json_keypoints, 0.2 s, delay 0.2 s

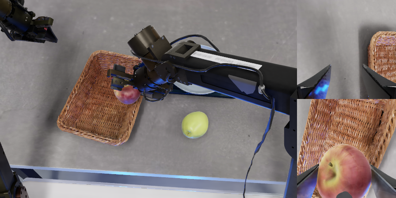R 305 77 120, 25 50 -83, 11 -86 -49, 68. L 446 317 143, 25 -39 -89, -22 -91 34, 43. Camera -109 2 720, 54 3 -84, 5 -100 0
{"right": {"points": [275.0, 16.5, 218.8, 300.3, 115.1, 141.3, 310.5, 38.7, 97.9]}, "left": {"points": [415.9, 363.1, 249.7, 439.3, 287.6, 154.0, 453.2, 345.4, 132.7]}}

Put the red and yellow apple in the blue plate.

{"right": {"points": [305.5, -37.4, 222.2, 332.6, 53.4, 141.1, 341.5, -5.1, 107.2]}, "left": {"points": [416.0, 363.0, 249.8, 439.2, 287.9, 154.0, 452.9, 345.0, 132.9]}}
